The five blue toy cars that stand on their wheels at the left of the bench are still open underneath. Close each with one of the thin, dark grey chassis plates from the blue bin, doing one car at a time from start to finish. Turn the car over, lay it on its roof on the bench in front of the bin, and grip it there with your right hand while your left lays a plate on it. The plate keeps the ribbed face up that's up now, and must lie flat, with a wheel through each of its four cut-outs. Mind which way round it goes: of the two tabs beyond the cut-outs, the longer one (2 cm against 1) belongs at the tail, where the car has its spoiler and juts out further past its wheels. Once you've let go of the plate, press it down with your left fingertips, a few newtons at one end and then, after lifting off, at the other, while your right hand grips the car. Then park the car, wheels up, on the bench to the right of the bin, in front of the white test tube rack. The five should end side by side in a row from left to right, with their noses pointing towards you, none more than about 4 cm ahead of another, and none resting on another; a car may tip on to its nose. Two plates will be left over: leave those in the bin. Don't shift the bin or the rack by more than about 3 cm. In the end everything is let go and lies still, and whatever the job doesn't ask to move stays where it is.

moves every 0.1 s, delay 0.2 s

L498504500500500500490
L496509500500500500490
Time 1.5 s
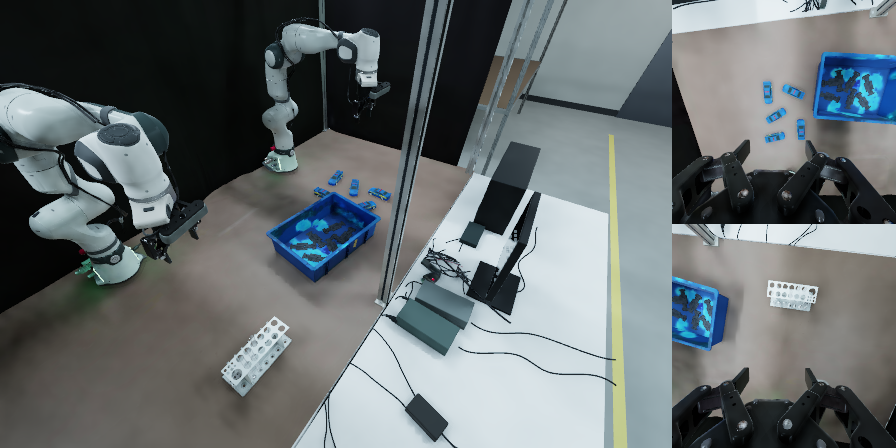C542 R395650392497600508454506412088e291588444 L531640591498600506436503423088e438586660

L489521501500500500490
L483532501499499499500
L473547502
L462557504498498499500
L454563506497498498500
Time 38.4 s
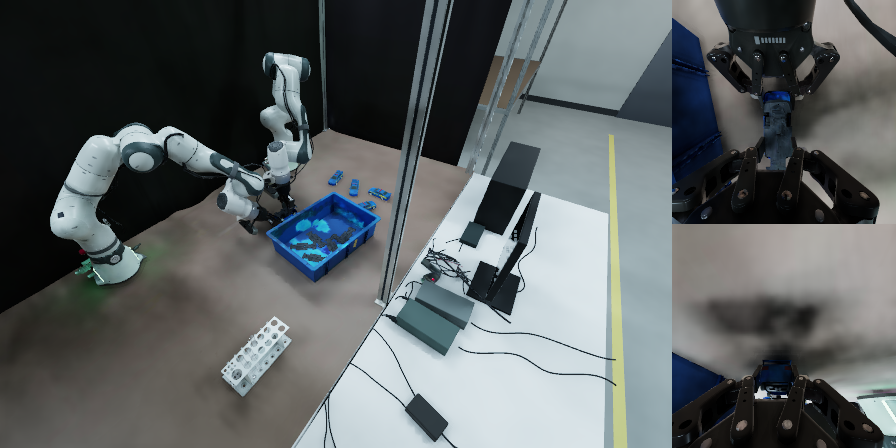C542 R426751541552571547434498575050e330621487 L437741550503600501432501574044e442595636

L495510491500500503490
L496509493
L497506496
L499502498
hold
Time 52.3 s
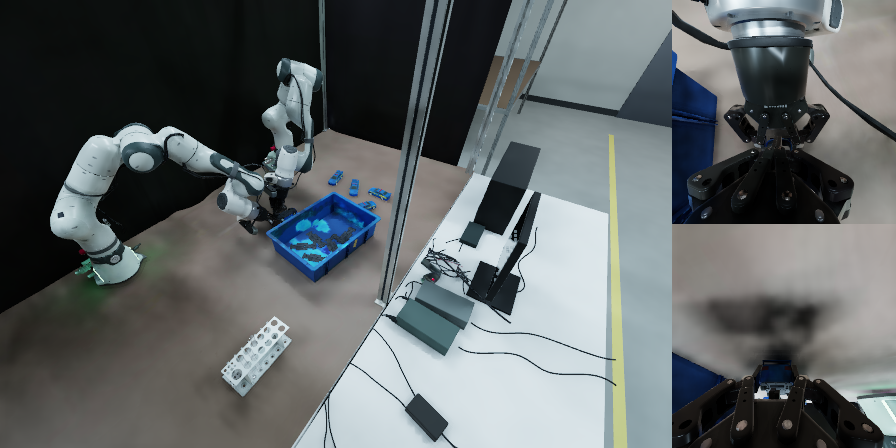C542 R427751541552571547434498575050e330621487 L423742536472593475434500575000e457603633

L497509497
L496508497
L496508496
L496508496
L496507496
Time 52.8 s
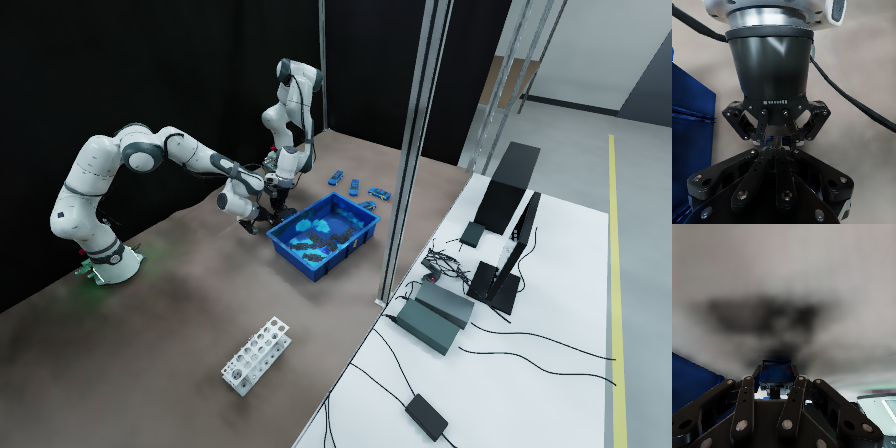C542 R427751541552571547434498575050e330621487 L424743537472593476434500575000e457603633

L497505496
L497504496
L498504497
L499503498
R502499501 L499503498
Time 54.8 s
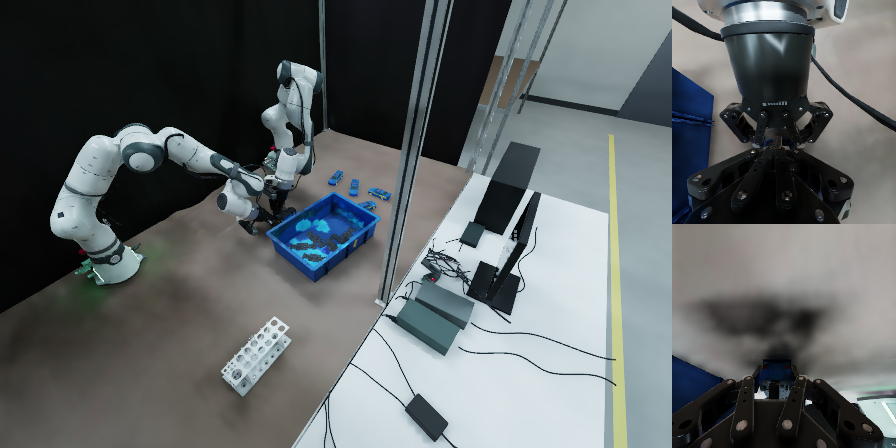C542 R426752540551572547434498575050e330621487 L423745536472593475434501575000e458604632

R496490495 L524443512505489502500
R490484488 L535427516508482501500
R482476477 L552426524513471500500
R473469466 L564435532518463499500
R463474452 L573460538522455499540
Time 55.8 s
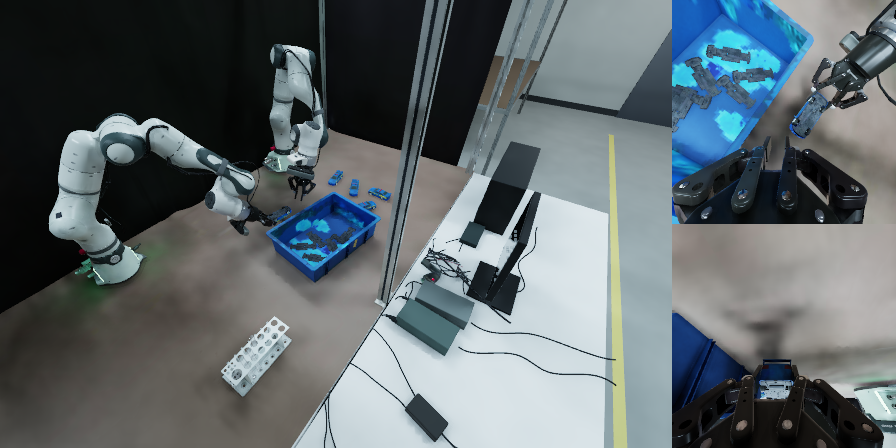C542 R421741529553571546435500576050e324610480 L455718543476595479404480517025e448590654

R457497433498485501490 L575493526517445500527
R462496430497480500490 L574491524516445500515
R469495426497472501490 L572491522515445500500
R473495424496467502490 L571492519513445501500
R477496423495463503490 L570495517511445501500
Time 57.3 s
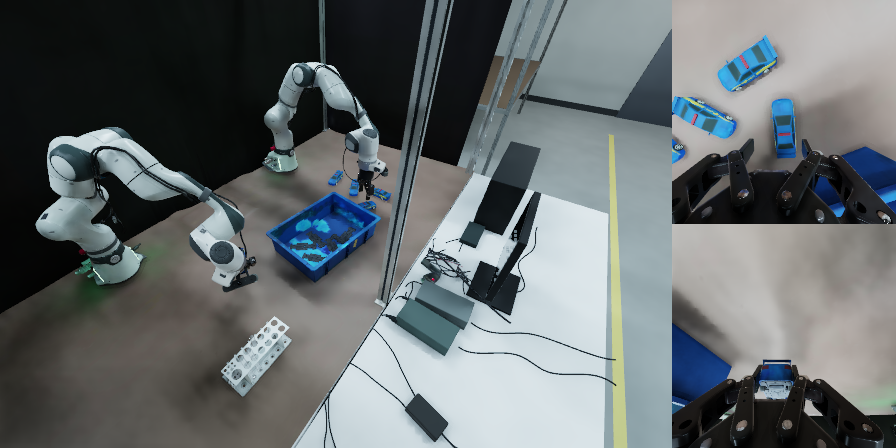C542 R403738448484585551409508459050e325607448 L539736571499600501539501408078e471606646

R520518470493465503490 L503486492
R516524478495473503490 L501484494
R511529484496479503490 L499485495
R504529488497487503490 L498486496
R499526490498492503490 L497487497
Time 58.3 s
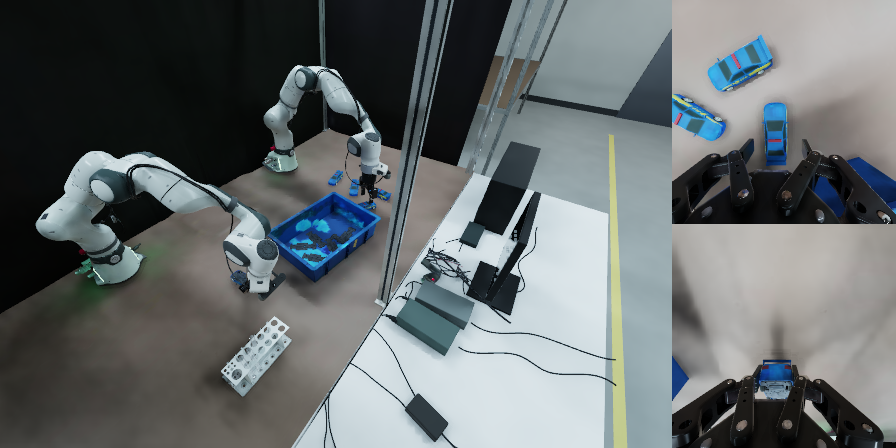C542 R414748436463589528443502418050e340625448 L542737568501600500543500410078e473609644

R493504493499499503490 L496503502
R493504495499499502517 L497502501
R495503497500500502517 L498501500
R497502499500500501517
R499501500500500501514
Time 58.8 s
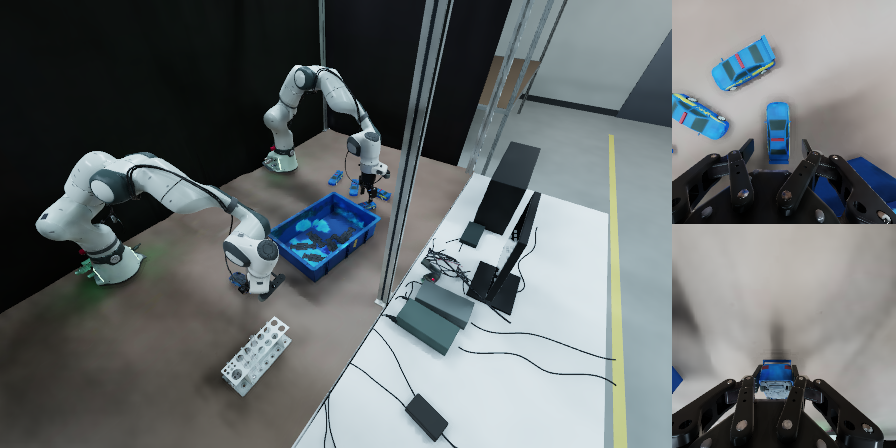C542 R412748435462589526444500417051e340626448 L541737569500600501543501410078e473608644

hold
hold
hold
hold
hold
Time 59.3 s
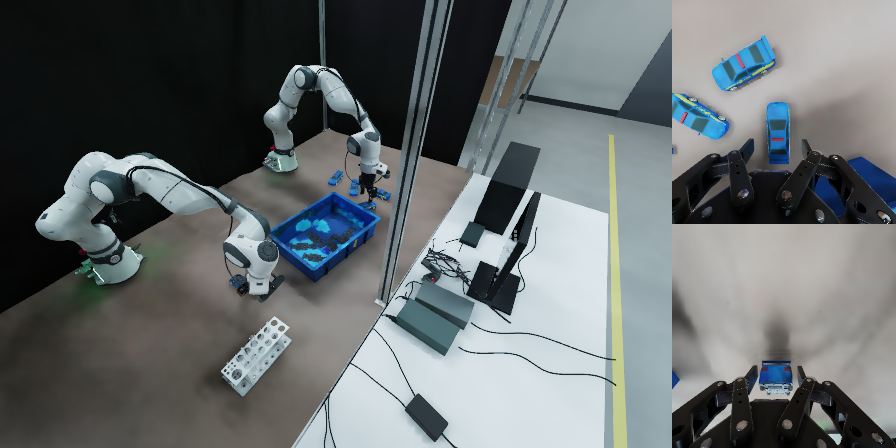C542 R412749434461588526444500417066e340626447 L541737569500600501543501410078e473608644

hold
hold
hold
hold
hold
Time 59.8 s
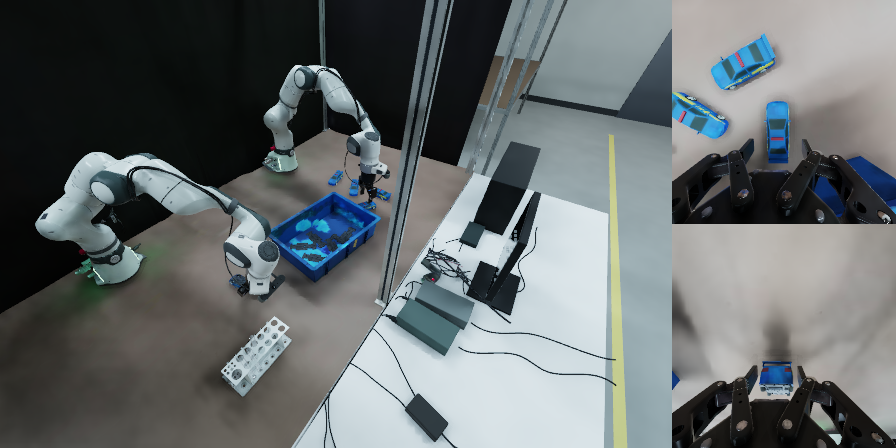C542 R412749434461588526444500417066e340626447 L541737569500600500544500410078e473608644

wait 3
R500497500 L499504501
R500495500 L499508502500499500500
R500489500 L499519503
R499483500 L499529503
R499474500 L501538502
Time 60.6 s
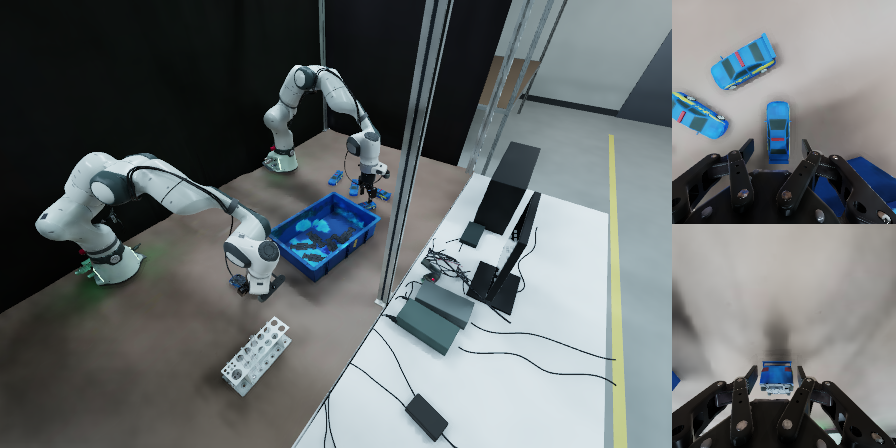C542 R412748434461588526444500417066e340626447 L540738569500600500544500410078e473608644

R498466500 L502544499
R497459500 L504541497
R497456500 L505535495
R497456504501499497500 L506524494
R498457508501498495500 L507515494502500498500
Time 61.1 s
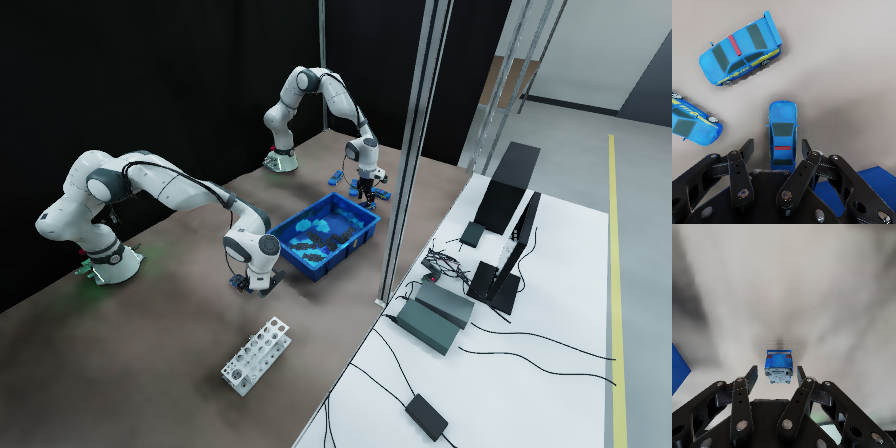C542 R413740434460588526444499417066e338623447 L539747571498600498545499411078e475611644

R500459516502495492500 L509510494502500497500
R499460525502492489500 L509508494502500497500
R501461535503488485500 L509508495503500497500
R502462542504485481500 L509508495503500498500
R502462544504484479500 L508508495502500498460
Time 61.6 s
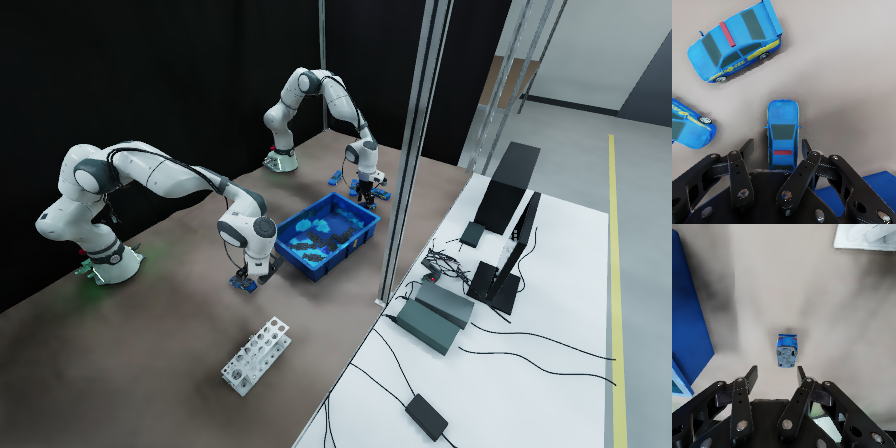C542 R416725438466590526446504416066e333615448 L538750571498600498545499411078e477613643

R500463544505484478500 L506508496502500499460
R500463543505484478500 L504506499501500500460
R500464542505484478500 L502503501501500500460
R501464543506484478500 L501500502501500500460
R501465544507485478500 L499500502501500500460
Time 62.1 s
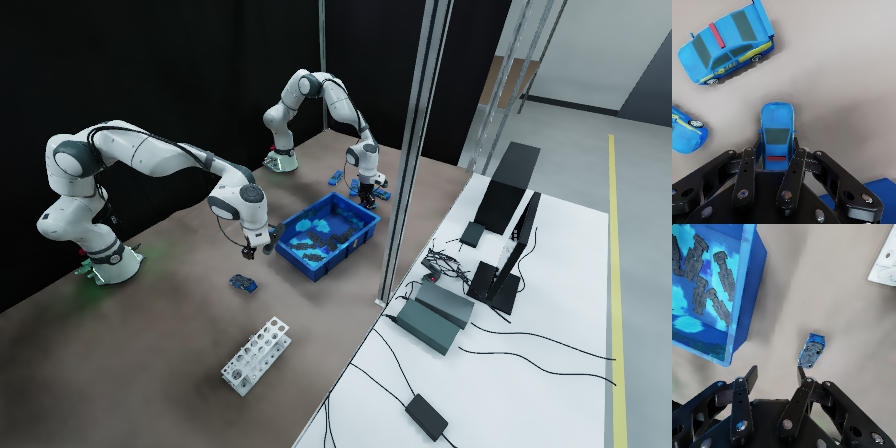C542 R422712453484596524465517408066e322603453 L540752569500600500546500411050e478615641

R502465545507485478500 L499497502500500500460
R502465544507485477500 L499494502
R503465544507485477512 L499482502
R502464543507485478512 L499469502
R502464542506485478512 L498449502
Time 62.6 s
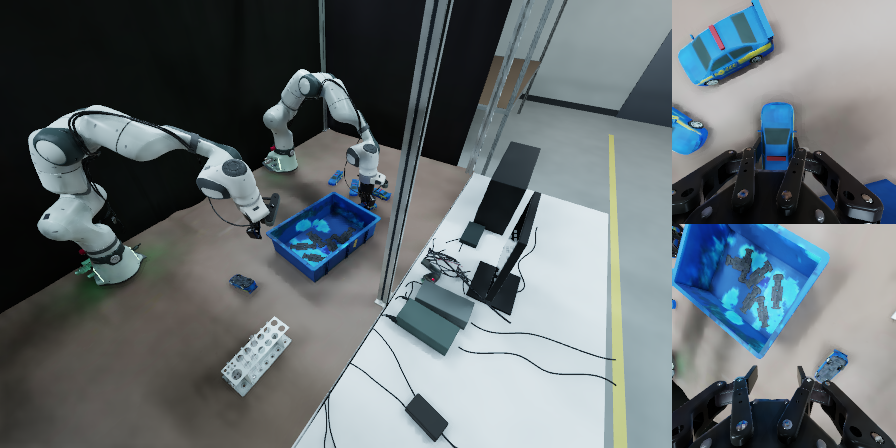C542 R427698468504596528489528405066e311595456 L541752569500600500546500411050e477615641

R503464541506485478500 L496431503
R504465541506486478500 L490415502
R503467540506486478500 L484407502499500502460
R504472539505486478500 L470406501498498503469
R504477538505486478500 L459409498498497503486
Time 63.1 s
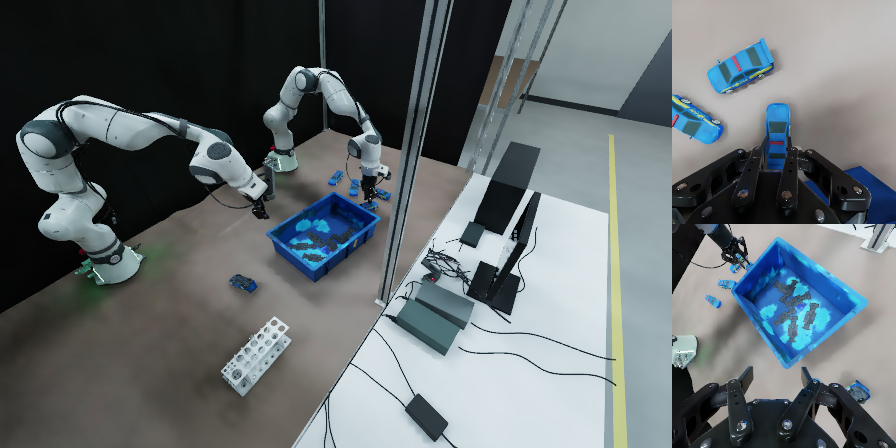C542 R432685484522591536514534407078e303591458 L544736569503600502547500412022e473609642

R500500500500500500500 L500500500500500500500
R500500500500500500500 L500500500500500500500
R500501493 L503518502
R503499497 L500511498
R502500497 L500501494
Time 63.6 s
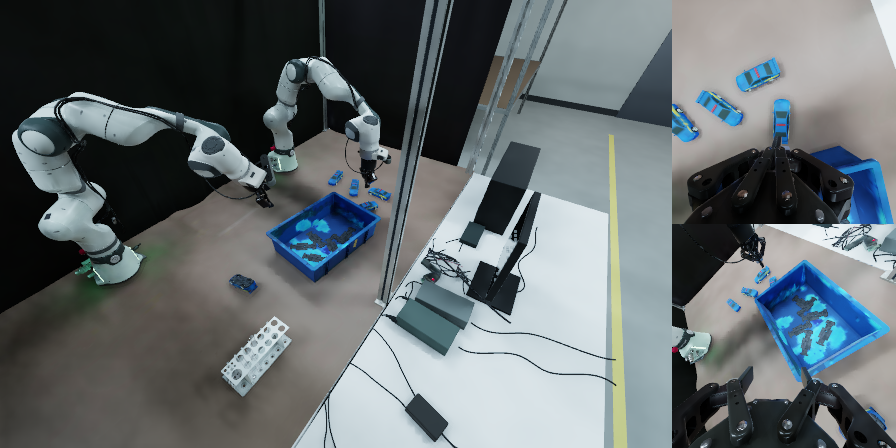C542 R434680493529586541527534410078e300590459 L541718568503600504549502413000e464601645

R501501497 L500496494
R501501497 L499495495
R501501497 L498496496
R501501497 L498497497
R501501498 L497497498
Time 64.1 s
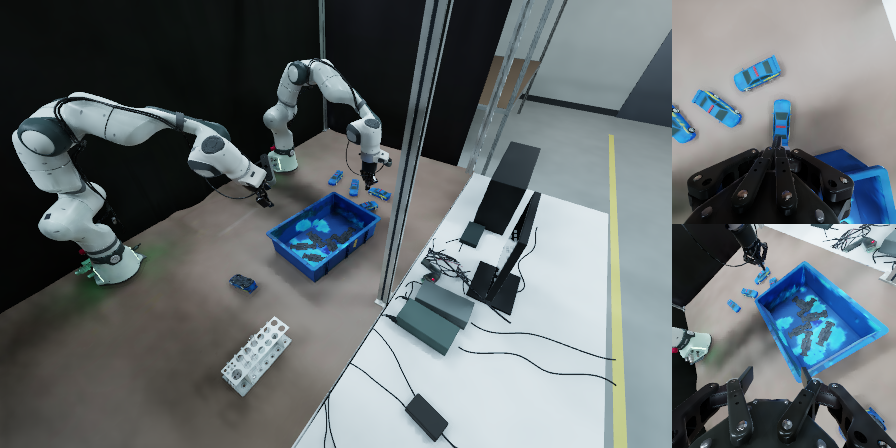C542 R434679493529586541527534410078e300590459 L542720568502600503549502413000e466602645

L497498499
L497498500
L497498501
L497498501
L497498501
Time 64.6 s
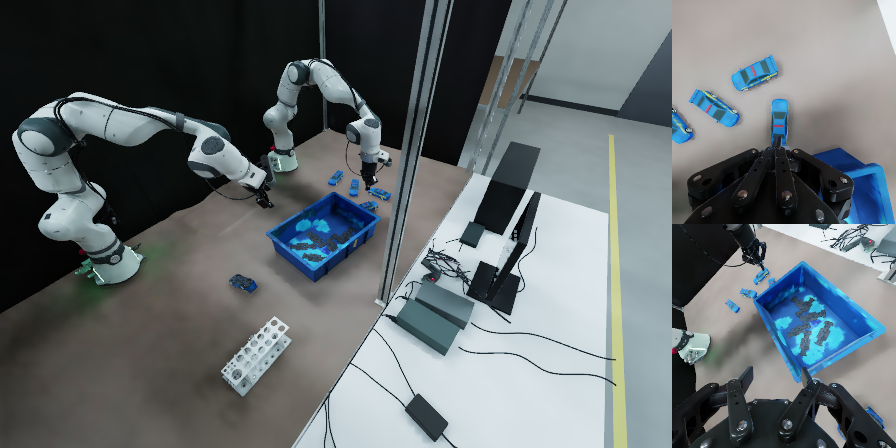C542 R434680492530586541527534410078e300590459 L542720567503600503549501413000e466602645

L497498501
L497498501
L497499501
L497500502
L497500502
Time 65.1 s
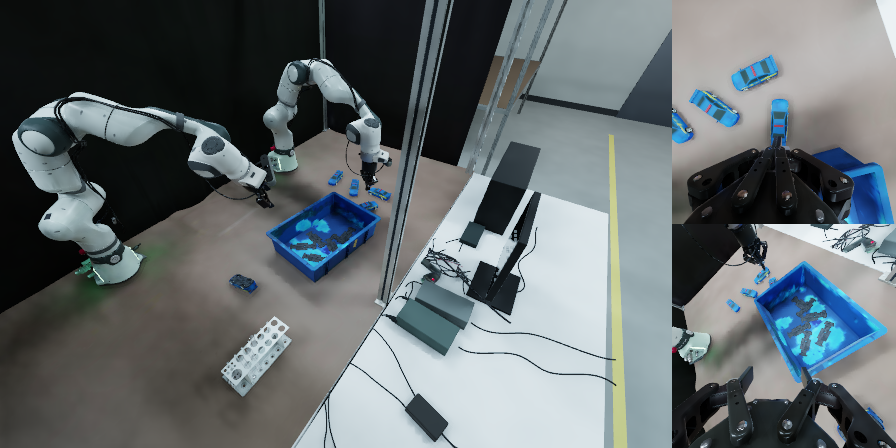C542 R434680493529586541527534410078e300590459 L542720567503600502549501413000e466602645

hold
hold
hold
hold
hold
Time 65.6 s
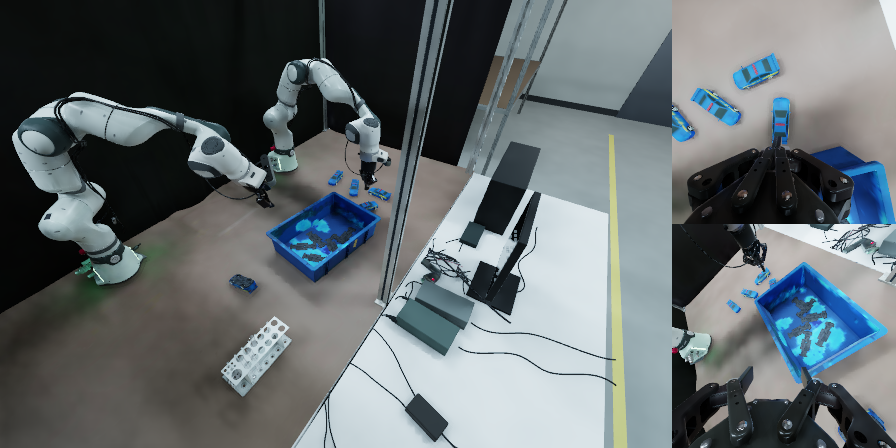C542 R434679493530586542527534410078e300590459 L541719567503600502549501413000e465602645

L502511501499501501540
L503521503499501501540
L504541506499502502540
L506558507498503503540
L507555504498503503540
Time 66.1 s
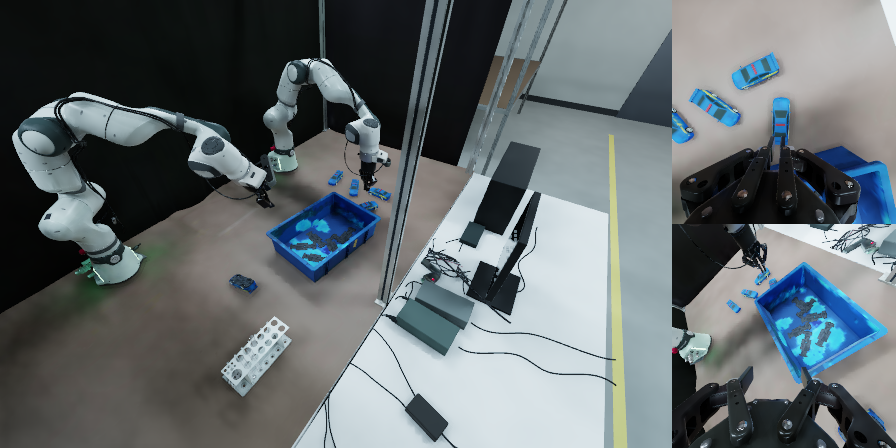C542 R434679493530586542527534410078e300590459 L540721568502600502548500412019e466602645

L507546501499502503540
L507529497500501502527
L507515495500501501515
L508506494
L508504494
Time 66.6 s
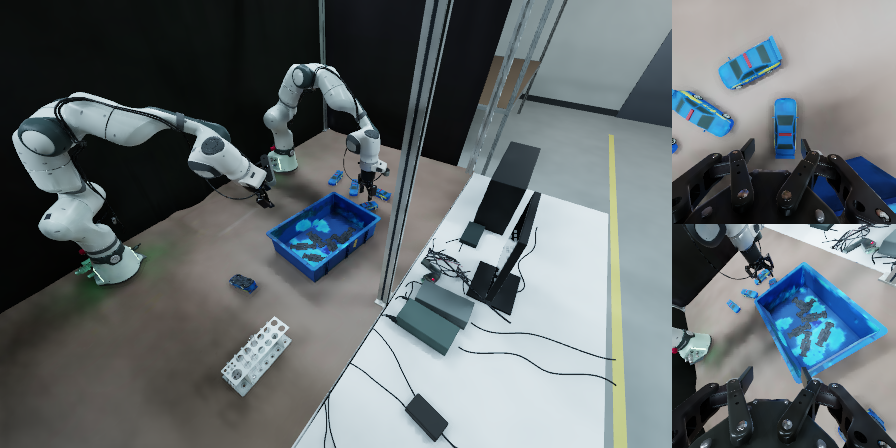C542 R434680493530586542527534410078e300590459 L540736571499600500546500411077e471606644

L508505494
L507505495
L506506495
L504507496
L503506498
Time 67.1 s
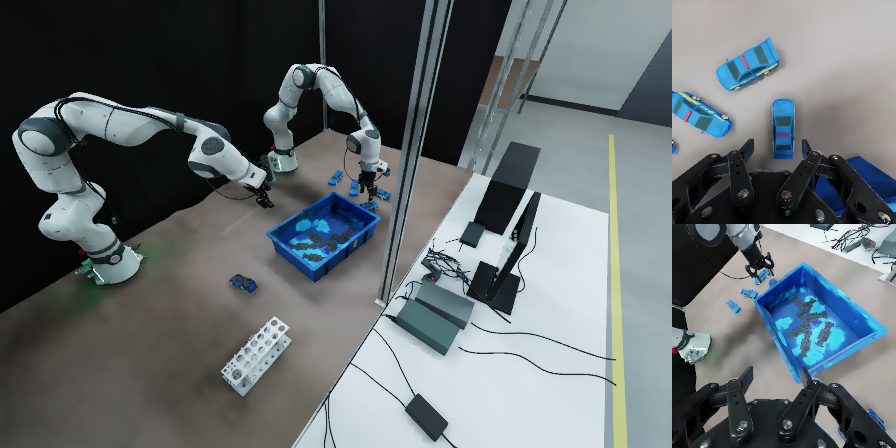C542 R434680493530586542527534410078e300590459 L541735570499600499545499411078e471607644

L501504499
hold
L499498501
L499496502
L500497502
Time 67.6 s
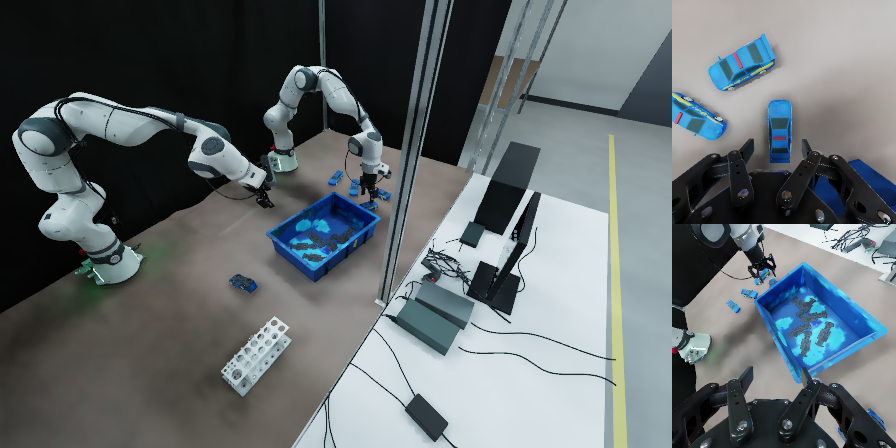C542 R434680493530586542527534410078e300590459 L542738569498600499545500411078e473609643

L500497503
L500498503
L500498503
L499498503
L499498503
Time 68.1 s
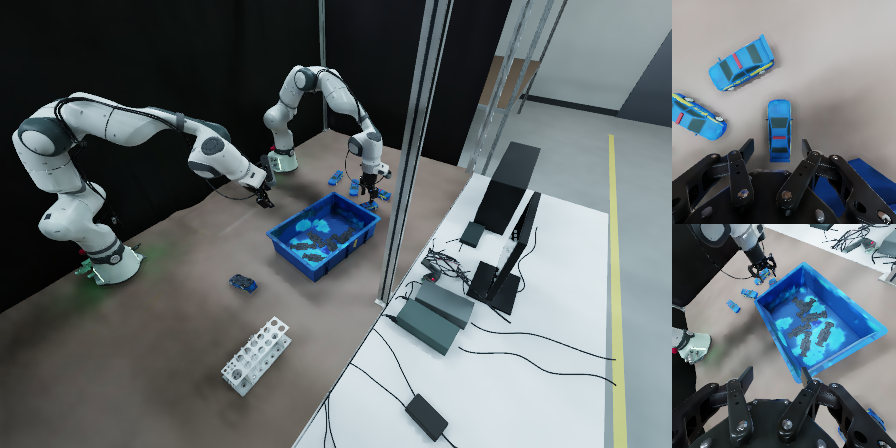C542 R434680493530586542527534410078e300590459 L542738569499600500544500410078e473609643

L499498503
L499498502
L499498502
L498498502
L498499502
L498499502
L498500501
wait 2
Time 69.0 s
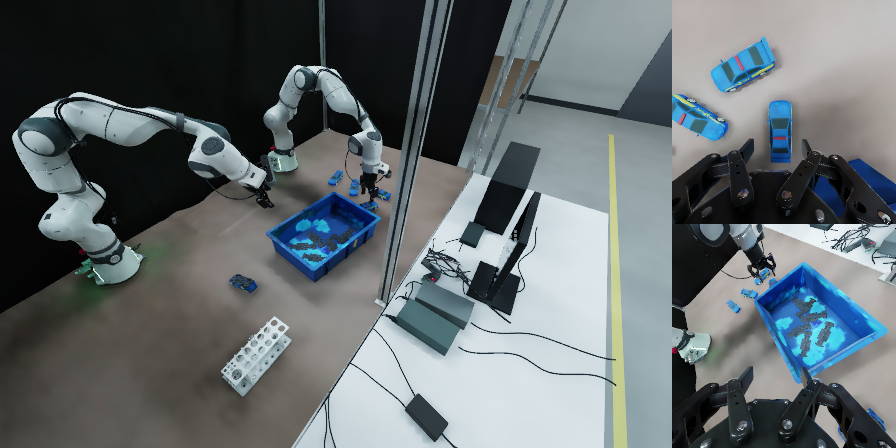C542 R434680493530586542527534410078e300590459 L542737569499600500545500410078e473609643

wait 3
L501504500
R500500501500499499500 L500508500
R501500504500498498500 L500519500500499500500
R502500507501498497500 L500529499
R502499510501497495500 L501538496
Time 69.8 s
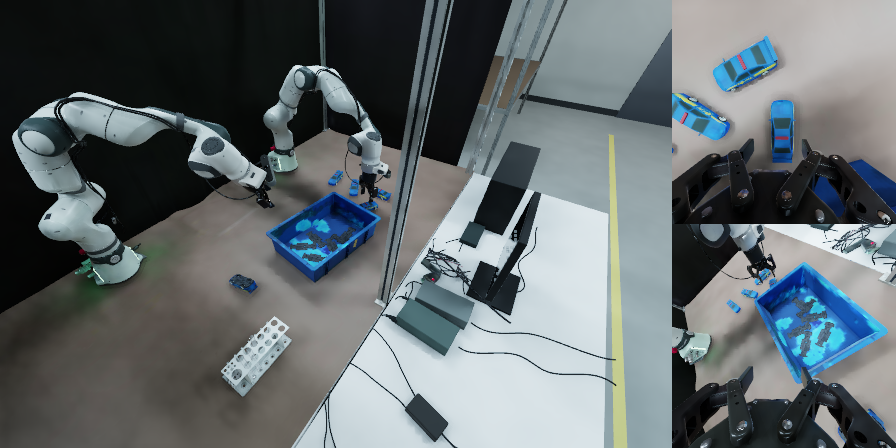C542 R434680493530586542528534410078e300590459 L542738570499600501545501411078e473609643

R503499513501496494500 L502545494
R503499514501496493500 L504541492
R503499515501495493500 L505535491
R503499515502495493500 L506524491
R503499515502495493500 L507515490
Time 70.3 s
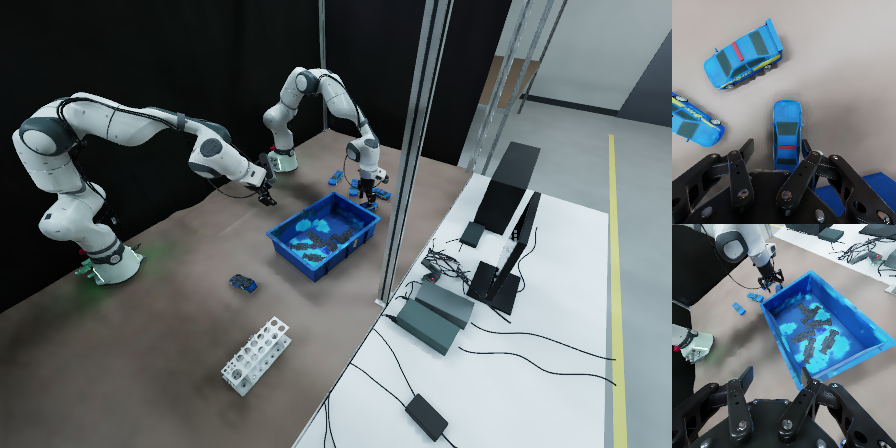C542 R436679496534583544533533412078e300590459 L540746572499600502546502411078e474611641

R503499514501495493500 L508509490
R504500514501495493500 L508508490
R504500515501495493500 L508508490
R505500515501495493500 L506509492
R505500515501495493500 L504508494499500500460
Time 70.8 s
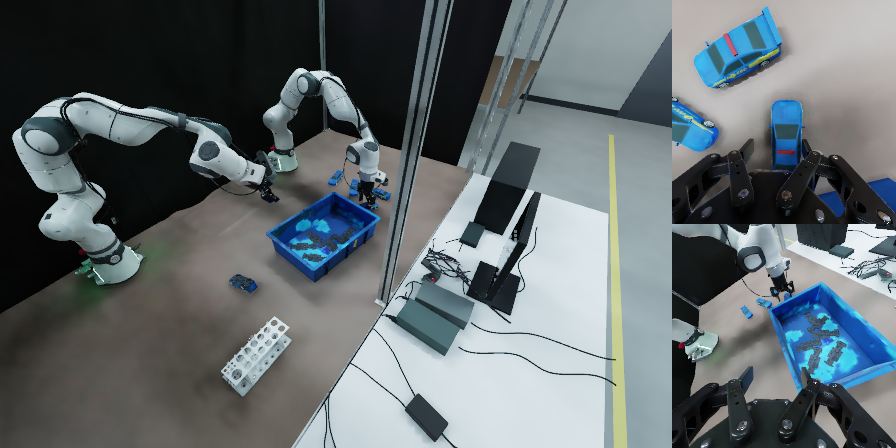C542 R437679502539578548543531415078e300590460 L540750572499600501546502411078e476613640

R506500516502495493500 L502506496499500500460
R507501516502495493500 L501503498499500500460
R508502516502495493500 L500499499500500500460
R509502515501495493500 L499497501500500500460
R509503515501495493500 L499497501500500500460
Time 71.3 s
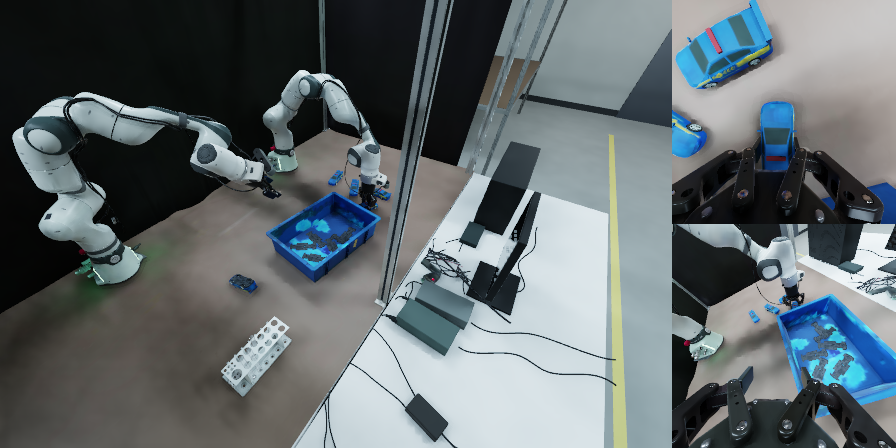C542 R438677508543573553551528419078e300590461 L542753570499600500546500411050e478616639

R510503515501495493500 L499492501500500500460
R510502516502495493500 L499487501
R511502516502495493500 L498473501
R512501516502495493500 L497458502
R513500516502495493500 L495437504
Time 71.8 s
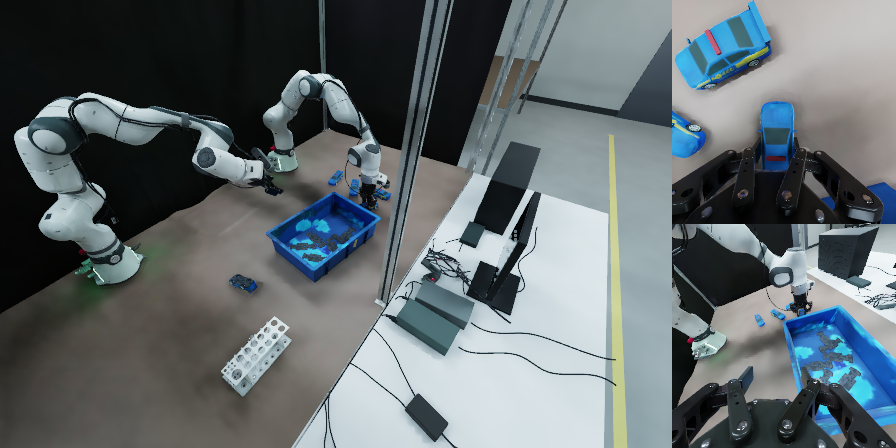C542 R438678513547568557559524423078e301591462 L543752569500600500546500411050e477615640

R514499516503495493500 L493420506
R515498516503495493500 L485409505499498503490
R516499516503495493500 L477404505496496505490
R517499516503495492500 L459406502490493510490
R517499516503495492500 L444410500486490513490
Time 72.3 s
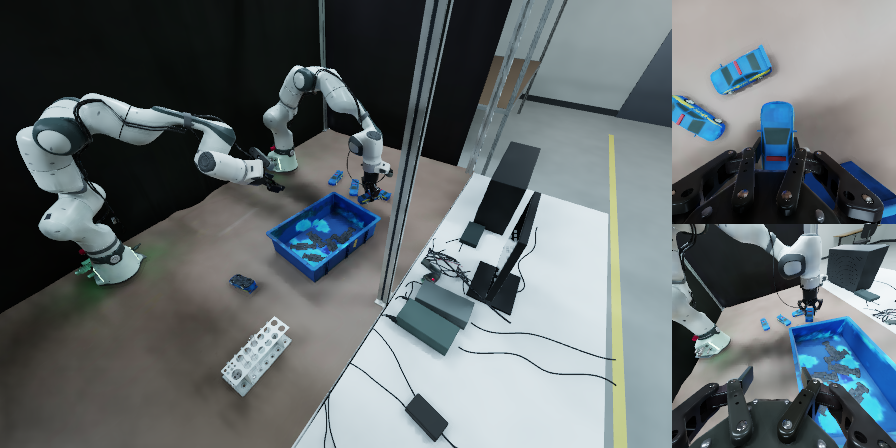C542 R439678518549563561566519427078e302591463 L545732567502600500547499412050e471607643

R517499516503495492500 L423422498480486517490
R516498516503495493500 L409432496476483519490
R516498517503495492500 L399449496474482521490
R516497517503495492500 L395463497473482521490
R516497518503495492500 L396479497473484521490
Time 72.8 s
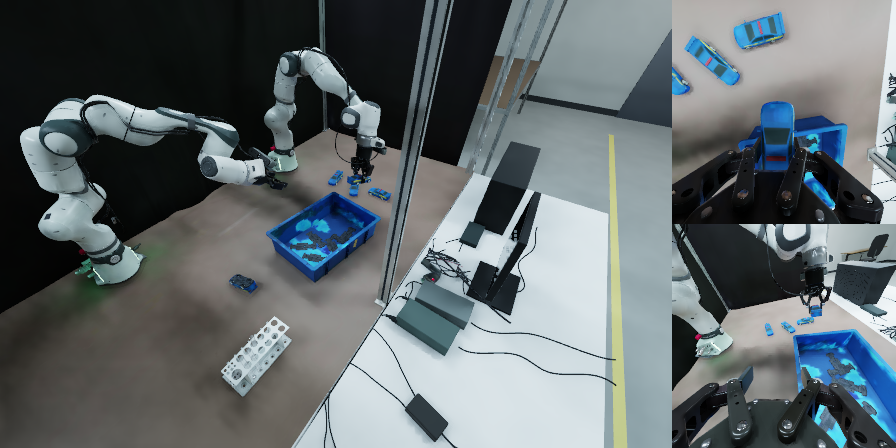C542 R440678523550557565572514432078e305592463 L529703560488597479562491422050e456594651

R516497517503495493500 L400490497473485520490
R516497517504494493500 L403497496474489520490
R516497517504494492500 L405498494474492521490
R516497518504494492500 L407497492475496522490
R516497518504494492500 L410494490475498523490
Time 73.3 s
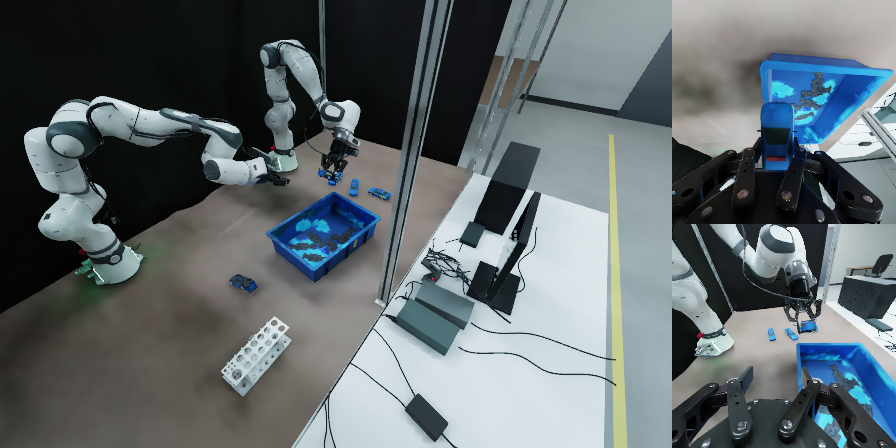C542 R442677529552551569577507437078e307594464 L487694551465572440581490442050e433585658

R515496518505494493500 L425492491479499520490
R514496517505494494500 L438491492481500517490
R514496513504495495500 L459490494486500511490
R513496510504497496500 L474491495489499507490
R512496508504498497500 L489493496492498504490
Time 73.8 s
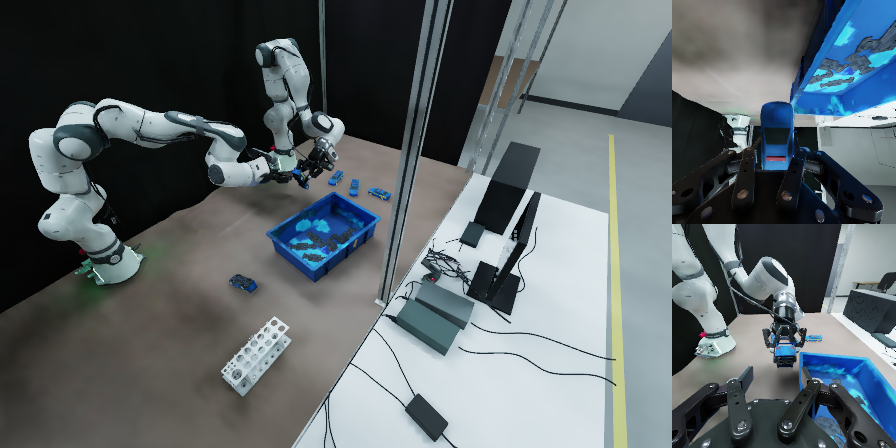C542 R444677534551546573581501442078e310596464 L456694547448542426582501443050e429584659

R511496507504498498500 L496495496494497502490
R510496505504498499500 L499496497494497500490
R510496504504498499500 L499496497495497500490
R510496504503499499500 L499497497495497500490
R510497504503499499500 L499497498495497500490
